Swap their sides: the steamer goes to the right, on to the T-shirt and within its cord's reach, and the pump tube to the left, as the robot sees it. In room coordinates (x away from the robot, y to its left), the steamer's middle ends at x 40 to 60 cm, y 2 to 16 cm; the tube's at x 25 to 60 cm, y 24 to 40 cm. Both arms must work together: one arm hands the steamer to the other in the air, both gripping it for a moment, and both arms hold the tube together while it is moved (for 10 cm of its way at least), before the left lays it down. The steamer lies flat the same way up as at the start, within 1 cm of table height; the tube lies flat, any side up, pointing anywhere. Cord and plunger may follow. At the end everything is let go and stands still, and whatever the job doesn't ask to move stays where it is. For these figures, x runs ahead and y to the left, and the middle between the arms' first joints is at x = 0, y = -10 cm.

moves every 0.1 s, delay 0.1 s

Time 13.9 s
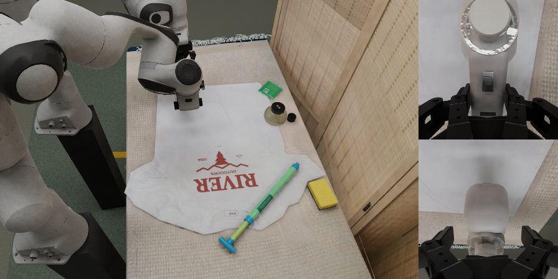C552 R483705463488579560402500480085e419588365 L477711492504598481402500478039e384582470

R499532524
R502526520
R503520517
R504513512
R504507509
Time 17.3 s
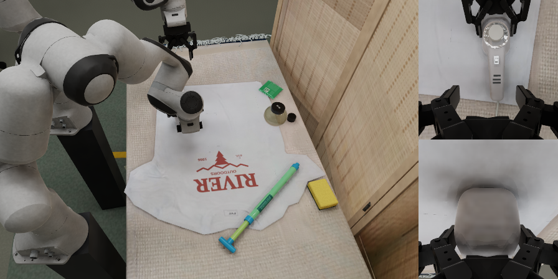C552 R481737465485580559403499477072e436602378 L478694494508598482402505480070e372580470

R507506500 L493510504499498505500
R506506500 L493510504499498505500
R506506499 L493510504499498505500
R506506499 L493510504499498505500
R506506499 L493510504499498505500
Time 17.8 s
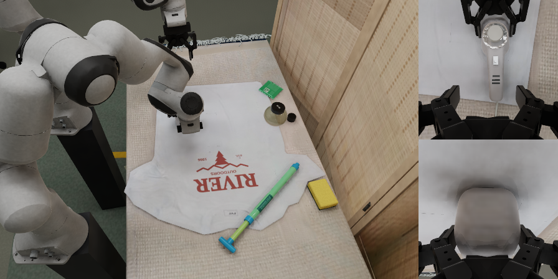C552 R482737466485579559403499477072e436602378 L478694494508598482402504480070e372580470

R506506499 L494509505500499505500
R506506499 L496508505500499504500
R505506499 L499505504
R505505498 L501503503
R505505498 L501501502
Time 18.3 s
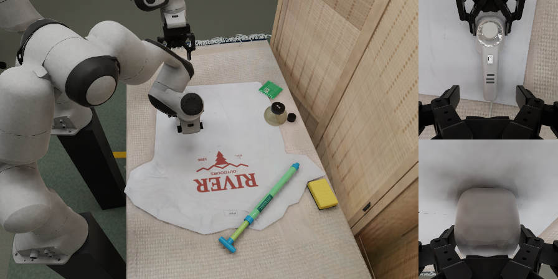C552 R482737466485579560403499477072e437603378 L476696494505598481402501478070e373581470

R505505498 L501501502
R505505498 L501501502
R505505498 L501501502
R505505498 L501501502
R505505498 L501501502
R505505498 L501501502
R505505498
R505505498
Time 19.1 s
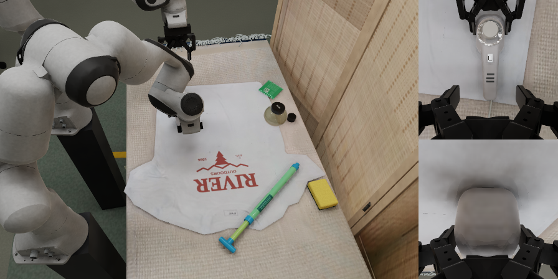C552 R482737466485579560403499477072e437603378 L477696495504598481402500478070e374581470

R505505498
R505504497500501499514
R505504497500501499513
R506498492500501499513
R506491488500501499507
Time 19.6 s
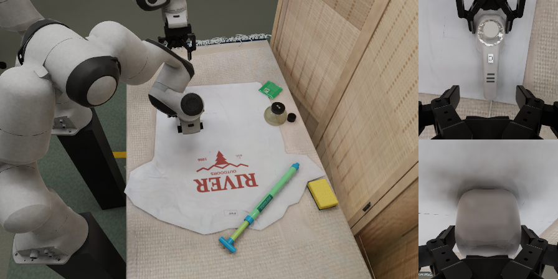C552 R482738466485579560403499477081e437603378 L477696495504598481402499478070e374581470

R507477480
R506465473
R505456466
R503450460499500500500
R504452453497502501500
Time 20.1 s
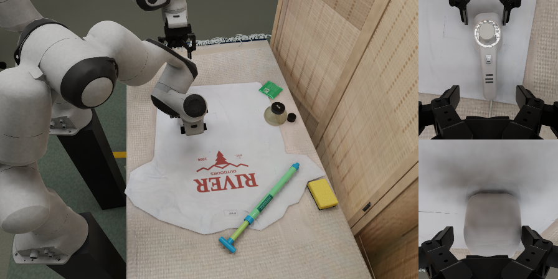C552 R487733462487578561402501478085e436600375 L477696495504598481402499478070e374581470

R503457449496504503500
R504468447494507504500
R506477446493509504500
R508484446492511505500
R509488447492511505500
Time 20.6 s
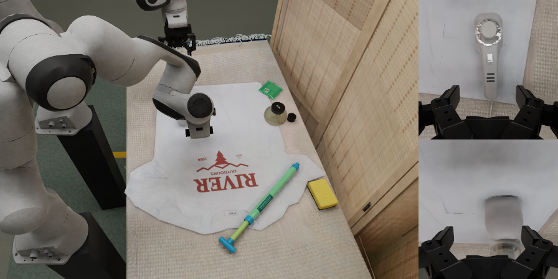C552 R495722448492580559401501485085e430593367 L477696495504598481402499478070e374581470

R510489448492512505500
R511488448493512505500
R511488449493512504500
R512487449493512504500
R511487450492512504500
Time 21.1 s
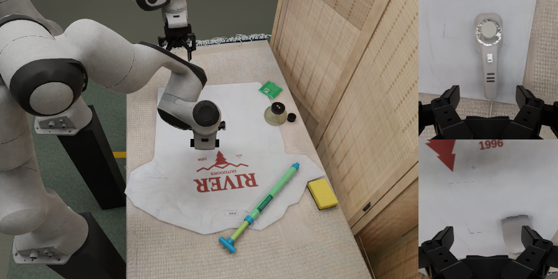C552 R504721432498584553400498500085e429591363 L477696495504598481402499478070e374581470

R511488450492513504500
R511489451492513504500
R511490451493513504500
R512491451493513504500
R512491451493513504500
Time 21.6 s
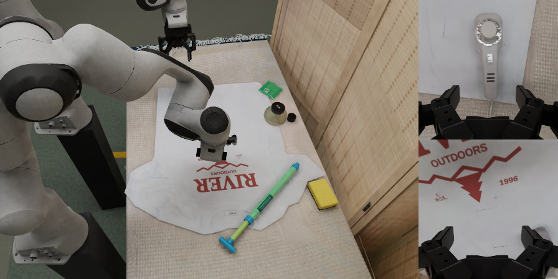C552 R514720416503588546401496514085e429590359 L477696495504598481402500478070e374581470

R513492451493513504500
R514492453493513504500
R515492454493513504500
R517493456493514504500
R517494456493514504494
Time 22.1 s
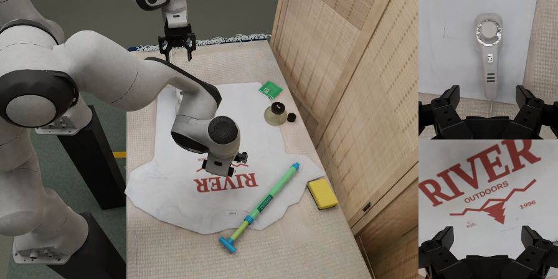C552 R522720400507592538404496529085e430590356 L477696495504598481402500478070e374581470

R518497457493514504494
R519500457493513504495
R520502457493513504500
R521504457493513504500
R521504456493514505500
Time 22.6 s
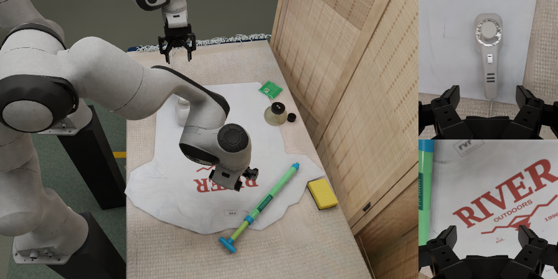C552 R531720384511595530410497543077e432591355 L477696495504598481402500478070e374581470

R521504456493514505500
R521504458493513505500
R514502469495510504500
R512501473496510504494
R509500475496509504494
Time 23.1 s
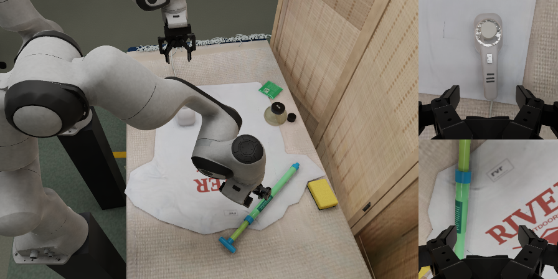C552 R540722370513597521416499555076e437594354 L477696495504598481402499478070e374581470

R509500476496509504500
R507499478496508504500
R505499480497507504500
R503499483497506504500
R502498484497506503500
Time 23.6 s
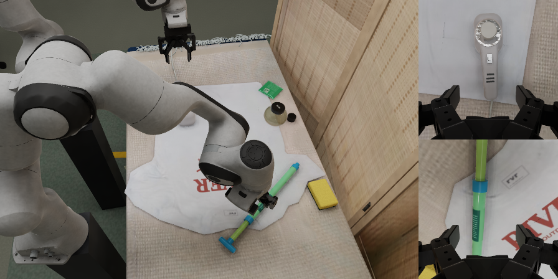C552 R545723364513598517420500560071e440596355 L477696495504598481402500478070e374581470

R501498485497505503500
R501497486498505503500
R501497486498505503500
R500497486498505503500
R499497488498505503500
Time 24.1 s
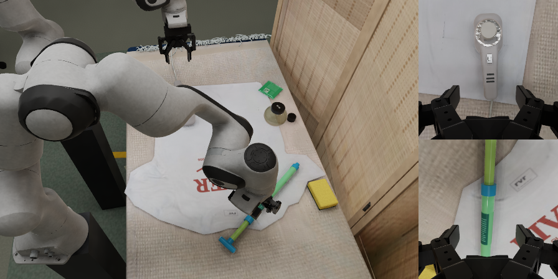C552 R547724361513598515422501563071e442597355 L477696495504598481402500478070e374581470

R497497491498504503500
R496496493498504503500
R495496494498503503500
R495496494499503503500
R495496495499503503500
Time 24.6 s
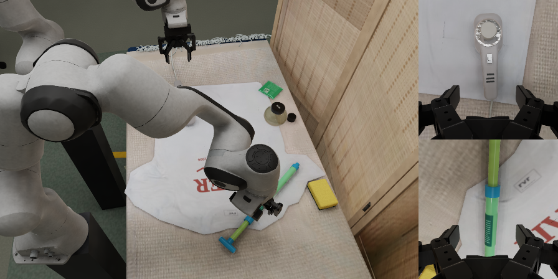C552 R548724360513598514423501564071e443598355 L477696495504598481402500478070e374581470

R495496494499503503500
R495496494499503503500
R495495494499503503500
R495495494499503503500
R495495494499503503500
R494496494499503503500
R494496494499503503500
R495496495499503502500
R496496496499502502500
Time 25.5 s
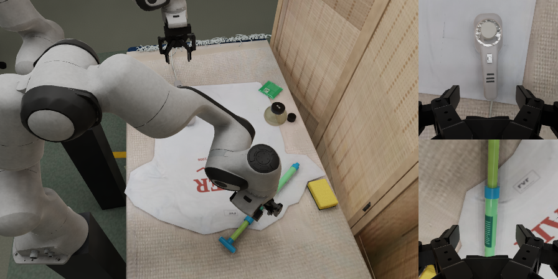C552 R548724359512598514423500564071e443598355 L476696495504598481402500478070e374581470

R496496496
R496496496
R496496496
R496496496
R496496497
R497496499
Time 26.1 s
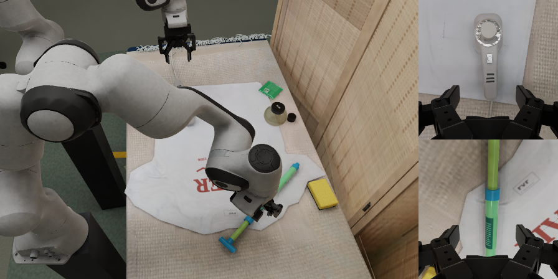C552 R547724358511598513424500565071e443598355 L476696495504598481402500478070e374581470

R497496500
R497496501
R497496501
R497496501
R497496501
R497496501
R497497501
R497498500
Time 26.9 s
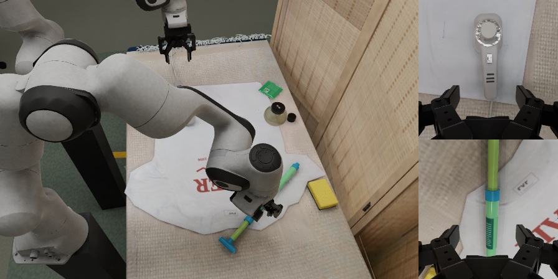C552 R547723358511599513424500566071e443597354 L477696495504598481402500478070e374581470

R497500500
R497501500
R497502500
R498501500
hold
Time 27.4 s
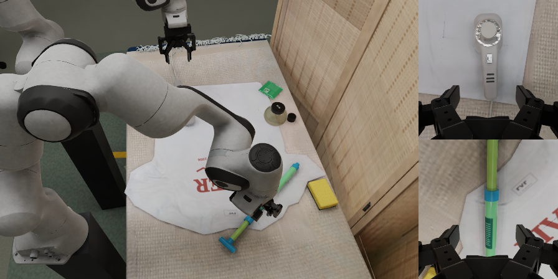C552 R547723358511599513425499566071e442597354 L477696495504598481402500478070e374581470

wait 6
R501514503
R501528506
R503542509500501499500
R506552512
R509554511
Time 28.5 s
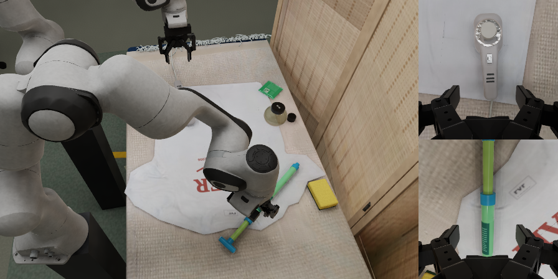C552 R545728359510599512424500565071e444598355 L477696495504598481402500478070e374581470

R512551508
R514541505
R517532503
R517521502502500498500
R516514502503499498500
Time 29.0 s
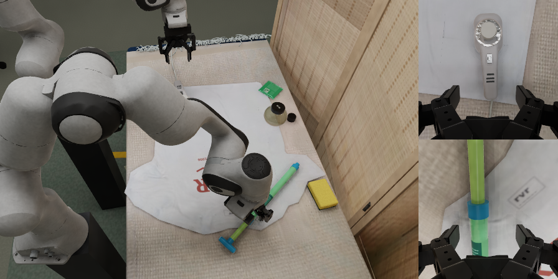C552 R544742362509599511426500567071e450605358 L477696495504598481402500478070e374581470

R515507501503499498500
R513503501503499498500
R512503501503499498460
R511504502503499498460
R510505502503499498460
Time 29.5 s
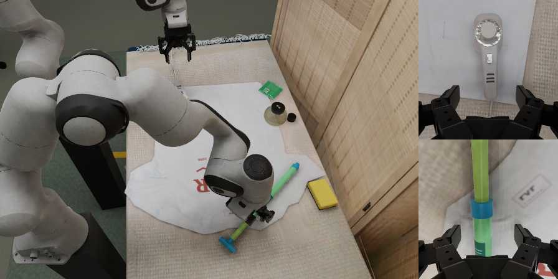C552 R545742362510599511426500567063e451606358 L477696495504598481402500478070e374581470

R510505502503499498460
R510505502503499498460
R510505502503499498460
R510505502503499498467
R509506501502499499476
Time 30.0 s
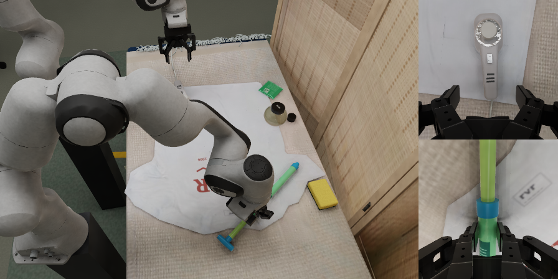C552 R546742362510599512426500567024e451606358 L477696495504598481402500478070e374581470

R507506500501499499477
R505505500500499499477
R503505501500500500477
R503504501
R503504501
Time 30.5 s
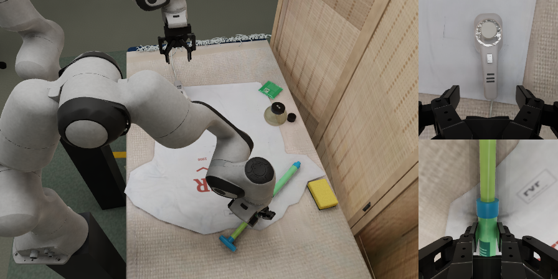C552 R547742362511599513425500566023e452606358 L477696495504598481402500478070e374581470

R502504501
R502504501
R502494501
R502483501
R500468502500499500490
R497455504
R494456503
R488456511499495502490
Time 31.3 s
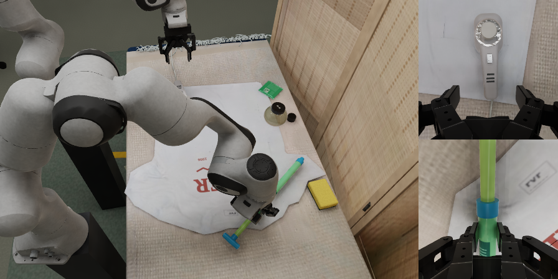C552 R550736363513598514425501566023e450604357 L477696495504598481402500478070e374581470

R481460519498492503490
R474470529498488503490
R470478536497486503490
R467486540497484503490
R466492541498482502490
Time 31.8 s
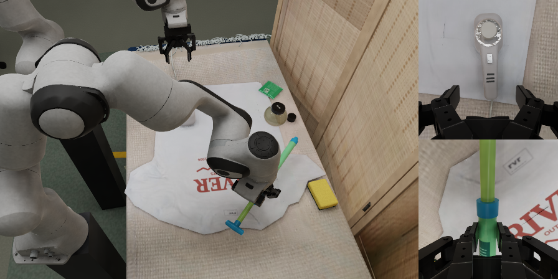C552 R548725373512598516417501556023e443599357 L477696495504598481402500478070e374581470

R466495540498481502490 L507502494
R467495538498480502490 L515503488
R468495537497480502490 L525505480
R469494538497480501490 L533507474
R469494538498480501490 L539507470
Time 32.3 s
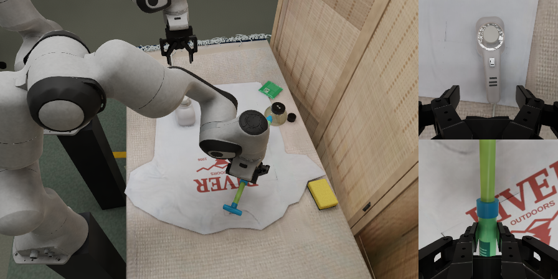C552 R539724390507598518406500535023e440597360 L479697492504598482402501479070e376581470

R469494538498480501490 L543508469500499501500
R470494537498479502490 L544508470500498501494
R470494536497479502490 L544508471500498501494
R471494536497480501490 L544508471499498501495
R473493537497480501490 L543508471
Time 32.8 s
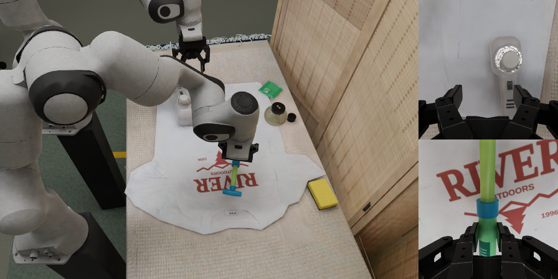C552 R531724407503598520401501512023e438597363 L492699481504599483402501480064e386582468

R480494524497485501490 L534506479
R482494521497486501490 L531506481
R485494517497487501490 L529505483
R486494517497488501490 L528504483
R488495513497490501490 L524503485
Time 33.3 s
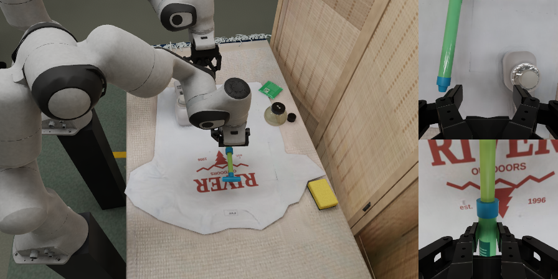C552 R525723419500598520400501494023e437596366 L501701474504599484402501480063e394584466

R489496512497491501490 L521503486
R490497509497492501490 L518502488499498501500
R492498507497493501490 L516502489
R492498506497494501490 L515501489
R493498506496494501490 L514501490
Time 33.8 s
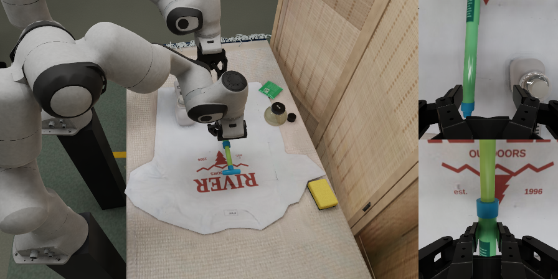C552 R522722425498598520401501485023e436596367 L506702471504599484402501480063e399586465

R493499506496494501490 L514501491499498501500
R493499506496494501490 L513502491499498501500
R494500505497495501490 L512501492498498501500
R496500502497496501490 L510501493498498501500
R497501499497497501490 L508501494498498501500
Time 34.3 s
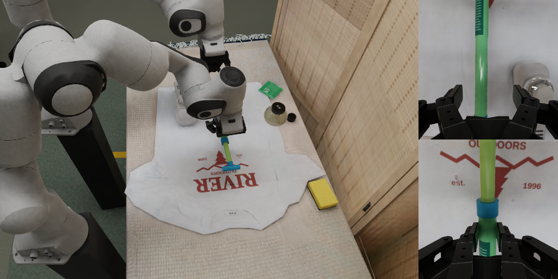C552 R520722428497598520402501481023e436596367 L509702469504599484402501480063e400587464

R498501497497497501490 L507500495498498501500
R498501497497498501490 L506500495498498501500
R498501497497498501490 L506500495498498501500
R498501497497498501490 L506500495498498501500
R498501497497498501490 L506500495498498501500
R498501497497498501490 L506500495498498501500
R498501497497498501490 L506500495
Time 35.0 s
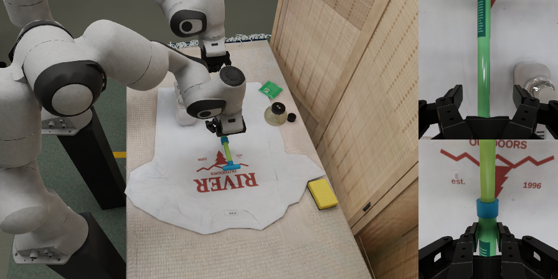C552 R520722428497598520402502480023e436596367 L510702469504599484402501480063e401587464

R498501497497498501490 L504500497
R499501498497499501490
hold
L498499501
L498498501
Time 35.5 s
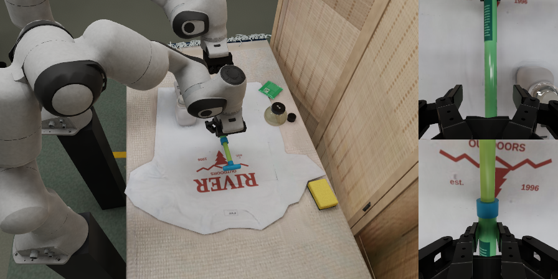C552 R520722428496598518403500478023e436597367 L511703467505599484402501479063e403588464

L497499500
L497499500
L497499499
L497499499
L497499499
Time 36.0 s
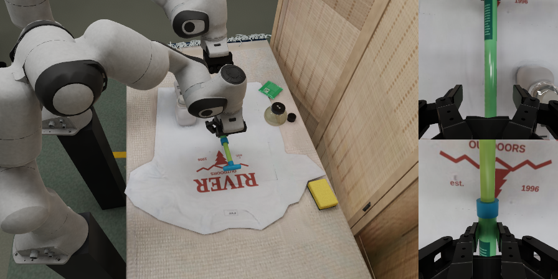C552 R520722427496598517402500478023e436597368 L511703468505599483402501478063e403588464

L497499499
L497499499
L498499500
hold
hold
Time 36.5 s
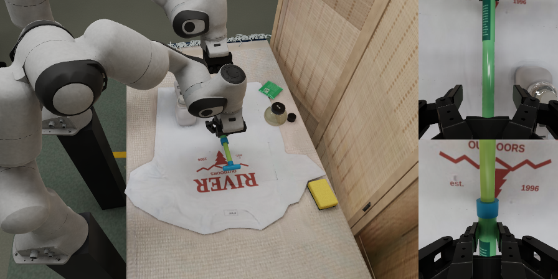C552 R520722427496598517402500479023e436597368 L511703468504598483402500479063e403588464

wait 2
L499513497
L499527495
L500541494
L501551494
L502550495
L502545497
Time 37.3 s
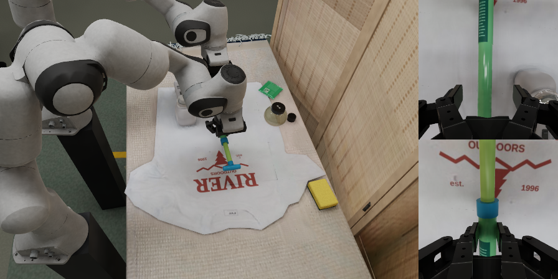C552 R520722427496598517402500479023e436597368 L510712465501598482403497477063e407590464

L503533499501501497500
L503523500501501497500
L503513502501501496500
L504508502502501496500
L504504503502502496460
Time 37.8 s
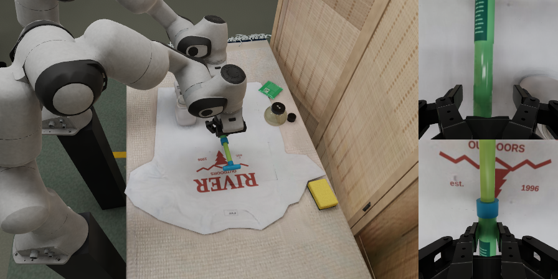C552 R520722427496598517402500479023e436597368 L510723463500598482403496477063e413594463

L503503503502502496460
L503503503501502496460
L503503503501502496460
L502503503501502497460
L502503503502502497468
